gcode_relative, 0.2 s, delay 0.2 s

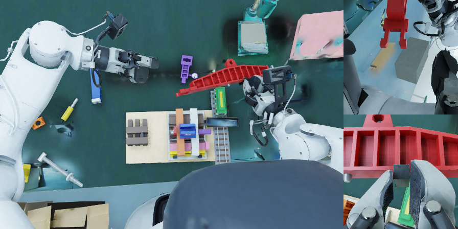R 462 -188 252, 85 34 -40, 23 -93 -29, 14. L 488 84 338, -10 -90 -42, -6 -41 91, 60. Camera 170 52 1050, 26 -2 -97, -7 -100 0

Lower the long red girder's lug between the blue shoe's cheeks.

T1 G91 G1 X2.3 Y26.6 Z13.7 A0.8 B-1.8 C5.2 S0.0
T2 G91 G1 X-0.7 Y-23.8 Z2.5 A-1.1 B1.2 C0.1 S60.4
